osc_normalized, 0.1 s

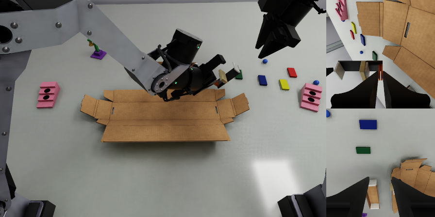R 369 -255 137, 3 29 -96, -99 12 0, 39. L 331 -136 64, 46 -70 -55, 1 62 -79, 7. Camera -88 8 471, 62 -1 -78, -2 -100 0

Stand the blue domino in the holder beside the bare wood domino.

[0.010, -0.032, -0.046, -0.046, 0.009, 0.001, -0.19, 0.000, 0.000, 0.000, 0.000, 0.000, 0.000, 1.00]
